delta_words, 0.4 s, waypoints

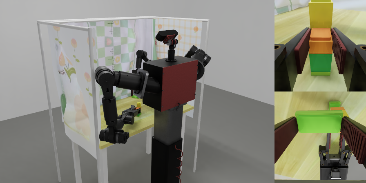R -13 741 1919, -9 97 -24, 93 0 -36, 62. L 3 829 1842, 34 20 92, 94 0 -34, 28. Camera 895, 0 34 94, 100 0 0

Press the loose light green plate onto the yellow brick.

R right 12 down 16 near 36 ccw 1 tipleft 1 close 10 L close 9
